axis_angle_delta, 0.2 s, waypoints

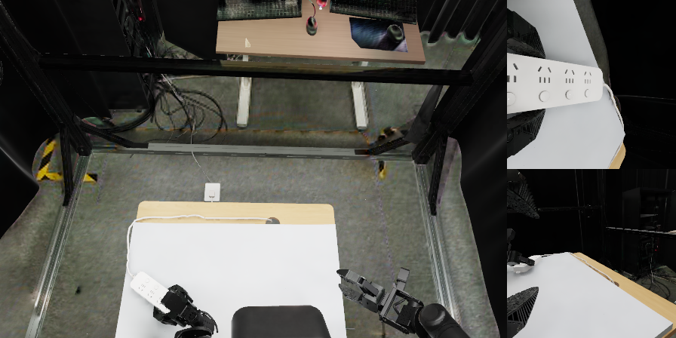R 346 -223 219, 52 79 -31, -20 -23 -95, 95. L 310 354 12, 42 67 -61, 84 -54 0, 70. Camera 22 42 1494, 49 -1 -87, 1 -100 1

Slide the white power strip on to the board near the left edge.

right position: 0.0 0.0 0.0; rotation: 0.95 0.20 -0.25 0.9; gripper: 9.4
left position: 0.0 -0.2 -0.1; rotation: -0.85 0.39 -0.36 0.7; gripper: 9.5
